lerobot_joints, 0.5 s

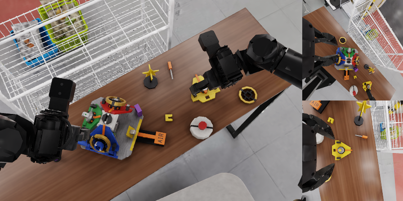R joints -32 -60 42 -95 -131 54 -66, 419 -340 92, 17 -4 -98, -15 -99 1, 98. L joints -97 45 -95 -103 134 65 44, 456 111 257, 28 -18 -94, -65 -76 -5, 38. Camera 152 51 1089, 31 -18 -93, -51 -86 0
{"right_j1.pos": -31.6, "right_j2.pos": -60.4, "right_j3.pos": 42.2, "right_j4.pos": -95.2, "right_j5.pos": -131.0, "right_j6.pos": 54.5, "right_j7.pos": -66.4, "right_grip.pos": 100, "left_j1.pos": -97.2, "left_j2.pos": 44.6, "left_j3.pos": -94.5, "left_j4.pos": -103.0, "left_j5.pos": 133.6, "left_j6.pos": 65.2, "left_j7.pos": 44.3, "left_grip.pos": 38}

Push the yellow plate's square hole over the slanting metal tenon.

{"right_j1.pos": -31.8, "right_j2.pos": -60.2, "right_j3.pos": 42.2, "right_j4.pos": -95.1, "right_j5.pos": -131.1, "right_j6.pos": 54.7, "right_j7.pos": -66.4, "right_grip.pos": 100, "left_j1.pos": -94.0, "left_j2.pos": 62.0, "left_j3.pos": -97.3, "left_j4.pos": -119.0, "left_j5.pos": 139.2, "left_j6.pos": 45.6, "left_j7.pos": 59.3, "left_grip.pos": 39}
